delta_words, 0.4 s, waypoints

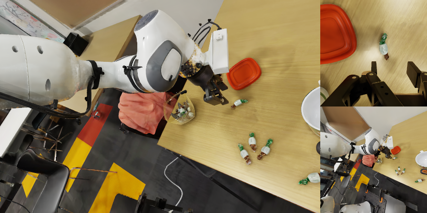R -199 522 437, 2 100 -1, -16 -1 -99, 50. Camera 604, -53 60 60, 74 67 0

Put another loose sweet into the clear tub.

R right 12 down 24 away 6 ccw 8 tipleft 1 close 1
